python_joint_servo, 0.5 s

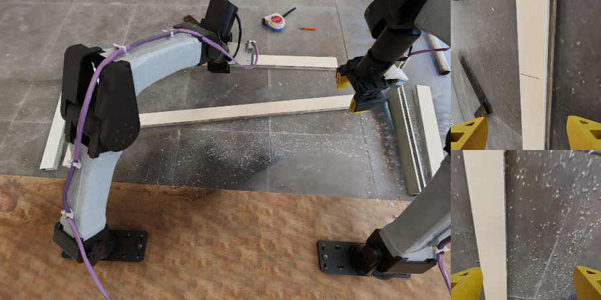R joints 1 120 104 -77 0 79, 394 -300 111, -5 0 -100, -97 -22 4, 65. L joints -28 140 117 -24 -12 71, 569 41 80, 67 -13 -73, -73 3 -68, 56. Camera 51 1 566, 37 4 -93, 5 -100 -3
right.servo_j([0.025, 2.096, 1.822, -1.339, -0.001, 1.371])
right.gripper.move(0.065)
left.servo_j([-0.496, 2.451, 2.034, -0.423, -0.205, 1.231])
left.gripper.move(0.056)

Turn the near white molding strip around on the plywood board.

right.servo_j([0.195, 2.104, 1.829, -1.302, -0.009, 1.595])
right.gripper.move(0.066)
left.servo_j([-0.484, 2.256, 1.864, -0.538, -0.269, 1.092])
